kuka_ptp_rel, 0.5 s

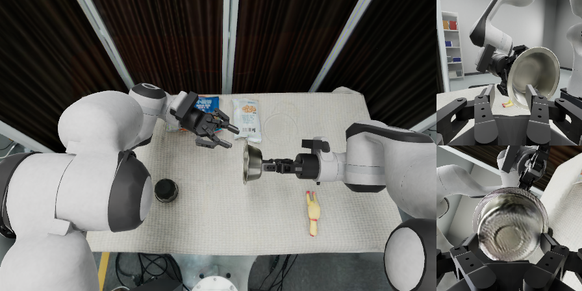R joints -6 26 -5 -128 77 81 -137, 463 -80 201, -8 100 1, 45 4 -89, 83. L joints -5 43 8 -97 -75 71 99, 542 16 205, -37 -93 0, -93 37 0, 43. Camera 208 24 882, 41 3 -91, 10 -99 1

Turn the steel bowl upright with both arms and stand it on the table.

R: PTP_REL {A1 0.01, A2 -0.13, A3 0.01, A4 -0.12, A5 0.00, A6 0.05, A7 -0.03}
R: GRIP(51.0)
L: PTP_REL {A1 -0.03, A2 0.10, A3 0.07, A4 0.09, A5 -0.02, A6 -0.04, A7 0.04}
L: GRIP(42.9)
